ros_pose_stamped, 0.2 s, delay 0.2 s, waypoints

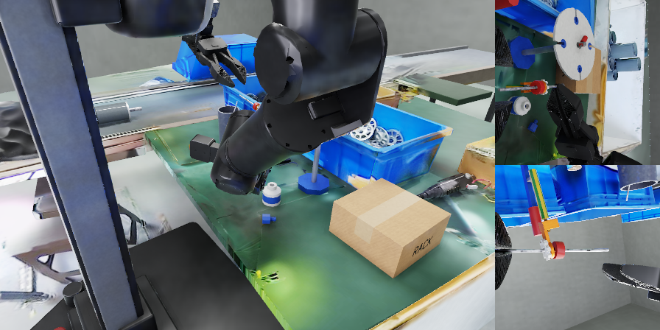R 262 -26 203, 78 61 10, 0 -16 99, 3. L 266 124 255, 4 -89 -45, -100 -4 -3, 33. Camera -246 -626 523, 51 70 -50, 81 -59 0
right_pose: {position: {x: 0.2618, y: -0.0257, z: 0.2029}, orientation: {x: 0.332, y: 0.584, z: 0.686, w: 0.281}}
right_gripper: {position: 0.0026}
left_pose: {position: {x: 0.2655, y: 0.1236, z: 0.2554}, orientation: {x: 0.609, y: -0.597, z: 0.384, w: 0.354}}
left_gripper: {position: 0.0332}

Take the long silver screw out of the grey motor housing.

right_pose: {position: {x: 0.2473, y: -0.0423, z: 0.2189}, orientation: {x: 0.263, y: 0.707, z: 0.557, w: 0.349}}
right_gripper: {position: 0.0000}
left_pose: {position: {x: 0.2809, y: 0.1619, z: 0.2654}, orientation: {x: 0.524, y: -0.748, z: 0.322, w: 0.251}}
left_gripper: {position: 0.0336}
